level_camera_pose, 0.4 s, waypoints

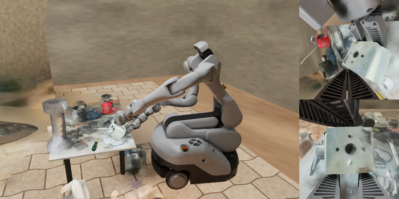R -216 841 1520, -76 58 -28, -35 0 94, 52. L -254 728 1504, -45 56 69, 12 81 -58, 0. Base. Camera 863, 0 34 94, 100 0 0
R446710630424558472465500594052 L436682626455556569512581442000 B500500500

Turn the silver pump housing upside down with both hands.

R445710629422558478473500596053 L436682626459556572508581442000
